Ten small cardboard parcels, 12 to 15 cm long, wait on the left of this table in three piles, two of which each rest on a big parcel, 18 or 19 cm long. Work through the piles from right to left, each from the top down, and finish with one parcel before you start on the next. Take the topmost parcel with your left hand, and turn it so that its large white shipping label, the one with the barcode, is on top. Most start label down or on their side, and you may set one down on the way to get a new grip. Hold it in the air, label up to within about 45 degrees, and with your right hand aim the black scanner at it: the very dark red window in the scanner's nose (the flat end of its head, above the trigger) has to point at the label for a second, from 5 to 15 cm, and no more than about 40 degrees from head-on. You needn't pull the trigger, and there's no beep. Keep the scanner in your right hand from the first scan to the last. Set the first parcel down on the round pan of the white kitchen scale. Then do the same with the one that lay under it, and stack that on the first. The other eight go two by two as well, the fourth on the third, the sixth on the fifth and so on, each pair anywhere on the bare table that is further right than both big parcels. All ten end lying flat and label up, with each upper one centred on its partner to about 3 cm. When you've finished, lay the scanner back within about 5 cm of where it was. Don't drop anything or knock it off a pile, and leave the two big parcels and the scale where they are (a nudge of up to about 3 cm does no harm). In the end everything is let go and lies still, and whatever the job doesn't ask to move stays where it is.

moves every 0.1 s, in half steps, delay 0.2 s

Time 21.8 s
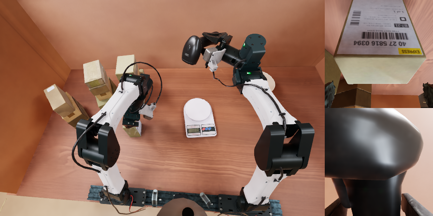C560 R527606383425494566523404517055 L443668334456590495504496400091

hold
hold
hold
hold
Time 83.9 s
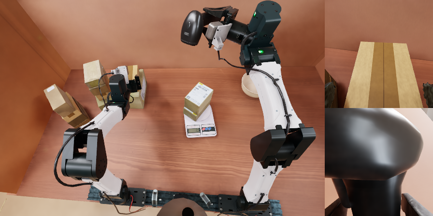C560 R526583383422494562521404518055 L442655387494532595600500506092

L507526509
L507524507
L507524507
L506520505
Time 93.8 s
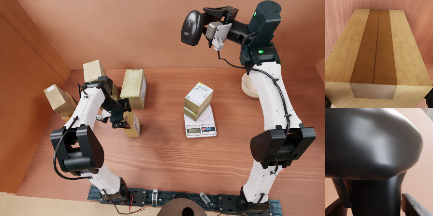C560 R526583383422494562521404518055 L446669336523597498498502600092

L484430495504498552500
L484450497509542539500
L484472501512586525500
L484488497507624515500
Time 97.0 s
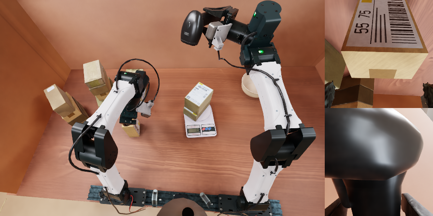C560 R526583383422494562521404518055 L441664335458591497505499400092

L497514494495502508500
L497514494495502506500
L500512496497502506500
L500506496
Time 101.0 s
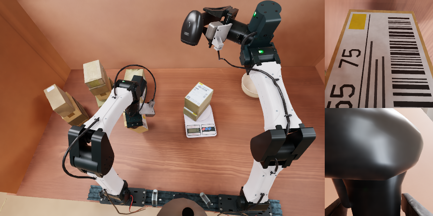C560 R526583383422494562521404518055 L450672334484599503527507404080

R471534488498492500490 L550450494522468448490
R463542485496492500490 L551452490520468448490
R450544478498488500490 L553452489520468448490
R445542473498488500490 L555452487520470448490
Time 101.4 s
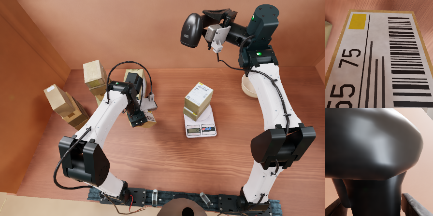C560 R524587383421494561521404517055 L457668335505599513542510410080

R445544473498488500490 L557450485518470448490
R447546472498488500490 L561450485518470448490
R447546472498488500490 L563452485518470448490
R448548474496488500490 L567452482518472448490
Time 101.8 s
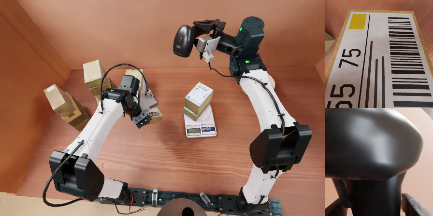C560 R516594380417493556520404518055 L464664335522594526558508419080

R447548472496488500490 L565452480516474448490
R449546472498488500490 L561452483514472449490
R464530479498492500490 L543462484509480461490
R468528479498492500490 L533464485507482465490
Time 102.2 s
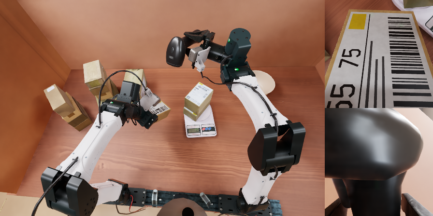C560 R508602377414494551519404519055 L474660334537584540571503429080

R468526481500492500490 L529464489509484467490
R466532481498492500490 L529462489511486467490
R472524482496494500490 L521464488510490475490
R477524486496494498490 L515462491508494479490
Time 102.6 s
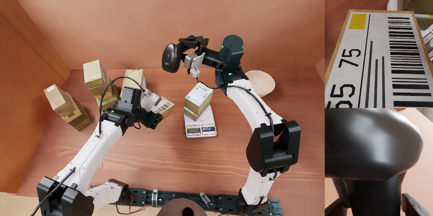C560 R504606375413493548518404520055 L478659334544576548578495438080

R479522488498494500490 L512460495508496481490
R479522488 L512456497510496481490
R477528488496494500490 L512456495511498483490
R477530488494494499490 L510458495511498483490
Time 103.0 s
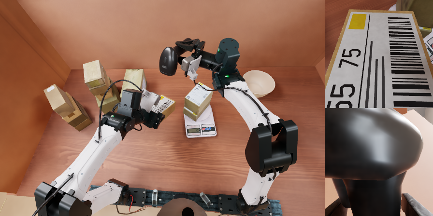C560 R502607374412493547518403519055 L479657334545573552581491442080

R477530490494494499490 L510458495511498483490
R479530490496494498490 L509460493509500485490
R483528491496496498490 L509464493509502487490
R487526493 L509466493509504489490
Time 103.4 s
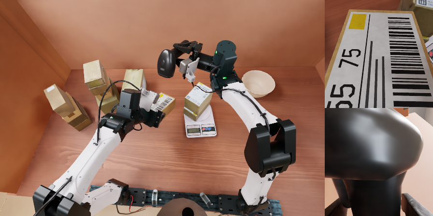C560 R500609373411493545518404520055 L480655335546570554582488444080

R490522495 L509468491509504491490
R490520495 L509468491507506491490
R490518495 L507470491507506491490
R490520495 L507470493509506493490
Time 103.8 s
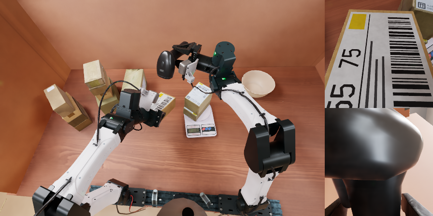C560 R499610373411494545517404521055 L480654335547569554582487445080

R492516497 L505472494507504493490
R496508498 L502484498506502496490
R498504500 L502494500
R498504500
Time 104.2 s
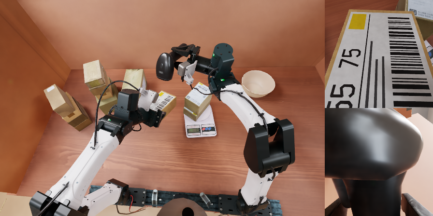C560 R498611372411494544517404522055 L481651334550566556581487443080

R498504500
R498504500
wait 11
R525498514 L523512486502502500490
R550492526 L546524470504506498490
R546490524 L541526468
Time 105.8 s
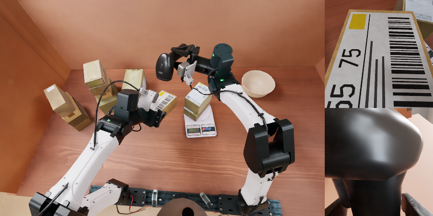C560 R498611372410494544517404522055 L482651334551565557580487442080

R561484533500508502490 L539530465502502498490
R565480535498514502490 L543530462504500498490
R573476538498518502490 L550536452504502498490
R577472536498520502490 L548540450504502498490
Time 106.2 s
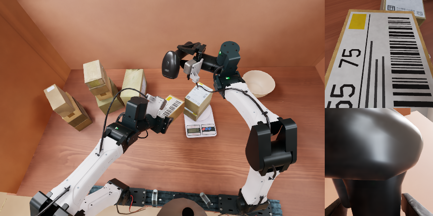C560 R506611375412495547517404521055 L491656327556562555576487437080

R573468530500520502490 L546542452504500500490
R568464526502520502490 L544542452504500500490
R550460518504514502490 L526528474
R548456516506514501490 L526528478504496500490
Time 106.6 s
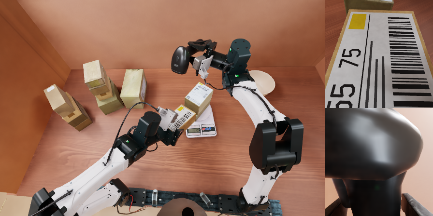C560 R517612380416496555519404522055 L502663316562558552571487431080

R545454514506514501490 L538530477508500499490
R552454518506516501490 L549544464506504501490
R543454512506514501490 L554560469504508506490
R531456507508510501490 L556564479504508506490
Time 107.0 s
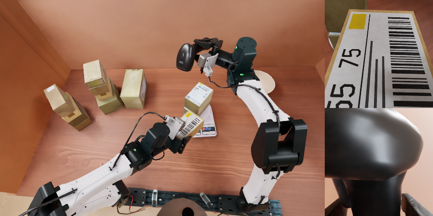C560 R522611382418497558520404522055 L510665311566553553567488427080

R520460504508508501490 L559562483506510505490
R516460503508506501490 L563560485507512507490
R516460503508506501490 L567560488507514509490
R516460503508506501490 L570558492509516509490
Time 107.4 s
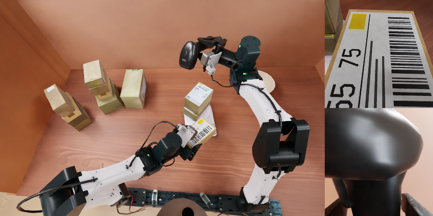C560 R524610383420496560520404521055 L523674307572549548560490421080

R514466501506506501490 L576544494511520507490
R510476499 L586530495512522505490
R504484498 L594520492512526501490
R502486496 L597522486512528501490
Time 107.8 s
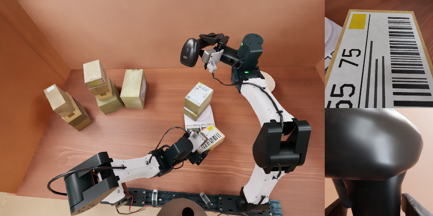C560 R525608384421495561521404519055 L533683305575550543553494415080

R501486494 L593526480510528501490
R499490494 L586526479510526501490
R500494496 L565518482508520501490
L543524490506514501490
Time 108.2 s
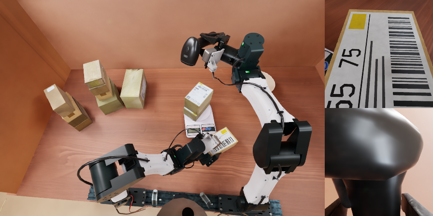C560 R526606383422494562521404518055 L545687303579549536543497410080

L528530496506508499490
L522538498504506500490
L516540497502504504490
L514538495502504504490
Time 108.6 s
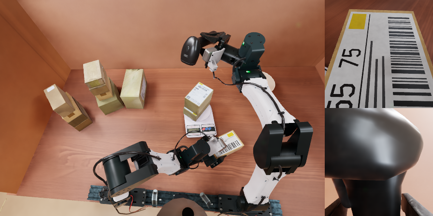C560 R526606383422494562521404518055 L549690302582546534539498408080

L512532495
L512532495
L508534495501504506490
L508534495501504506490
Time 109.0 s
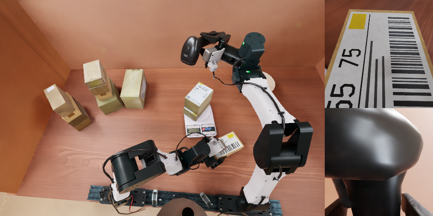C560 R526606383422494562521404518055 L550694302582546534539498408080

L508530495
L510524495
L508520495
L508516495
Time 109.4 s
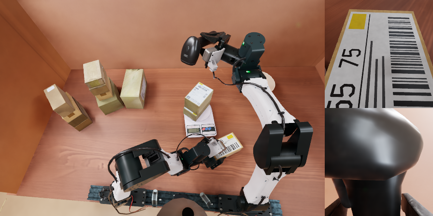C560 R526606383422494562521404518055 L549697302582547533539498408080

L508514495
L508514495
L508514495
L508510495
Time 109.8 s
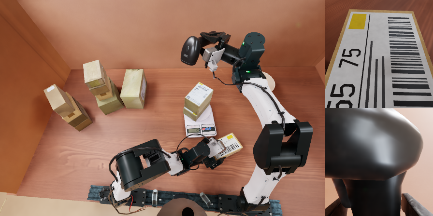C560 R526606383422494562521404518055 L549697302582547533539498408080

L510502499
L508498499
L504498502
hold
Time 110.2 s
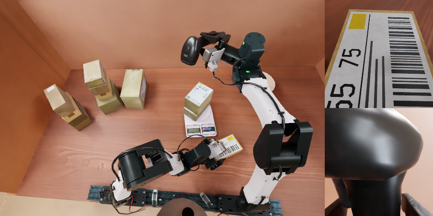C560 R526606383422494562521404518055 L550699301581548532537499407080

hold
L502498502500500500514
L500500500500500500513
L500500500500498500510
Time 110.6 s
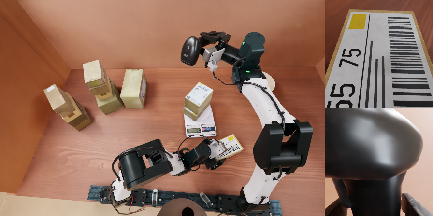C560 R526606383422494562521404518055 L550699301582548532537499407082

L496506498
L494506499
L494506501
L494472501
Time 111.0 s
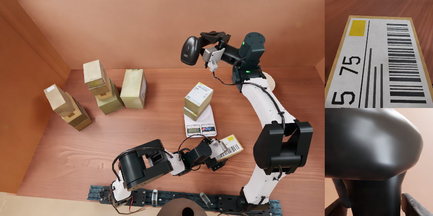C560 R526606383422494562521404518055 L551698301582547532537499407092

L494438501
L498384502
L511332509505500486500
L490348521507498483500
L462386529507496485500
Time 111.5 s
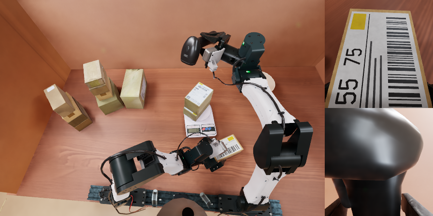C560 R526606383422494562521404518055 L549690300579554531537499407092

L436430530503496494500
L417458535502486496500
L410470532502478496500
L414474531502474496500
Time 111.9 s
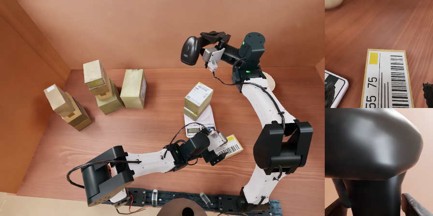C560 R526606383422494562521404518055 L541673305581547536541499409092

L411476536500468496500
L405476544500464496500
L402478547500464496500
L427486534500472496500
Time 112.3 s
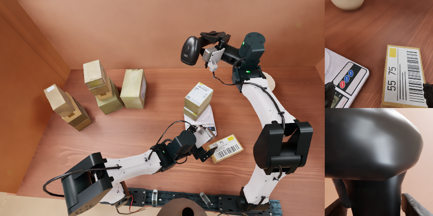C560 R526606383422494562521404518055 L529669309577545546552500415092

L428488532498472496500
L419492533498472498500
L403486542498468496500
L428488530500474496500
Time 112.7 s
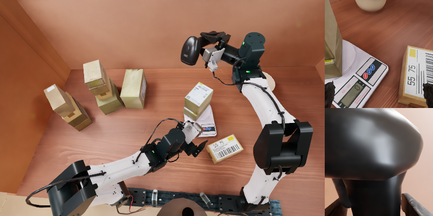C560 R526606383422494562521404518055 L519666315571543556562499422092

L430490528500476496500
L420496531498474498500
L405492538498468498500
L430490526498476496500
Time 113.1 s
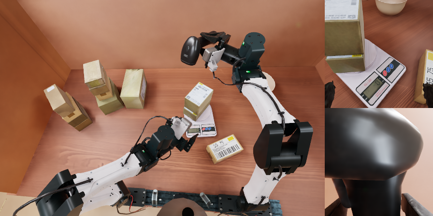C560 R526606383422494562521404518055 L510663319565542563570499428092

L430492524498478496500
L422496529498476498500
L409492534498472498500
L435496520498480498500
